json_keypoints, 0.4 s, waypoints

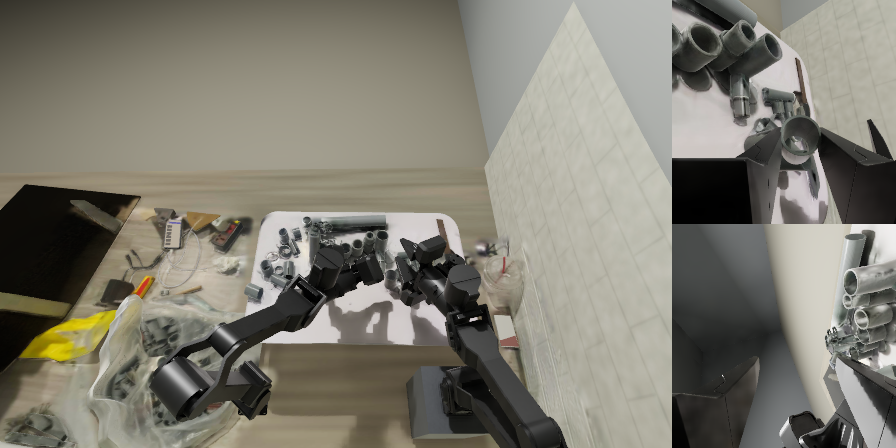R 284 -111 181, 84 50 -20, -28 10 -95, 54. L 274 -41 116, 56 -70 -46, -12 -61 78, 22. Camera -114 30 914, 54 1 -84, 0 -100 -2
{"right": {"points": [182.6, -171.0, 204.4, 294.3, -114.8, 216.2, 273.4, -107.4, 145.4]}, "left": {"points": [207.6, 42.7, 170.8, 271.7, -53.6, 132.6, 276.8, -27.9, 99.6]}}

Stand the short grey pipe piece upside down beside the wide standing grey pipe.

{"right": {"points": [179.4, -167.9, 204.1, 289.5, -108.6, 215.2, 268.2, -101.9, 144.7]}, "left": {"points": [205.9, 52.0, 179.1, 273.7, -43.9, 148.0, 273.4, -26.2, 115.1]}}
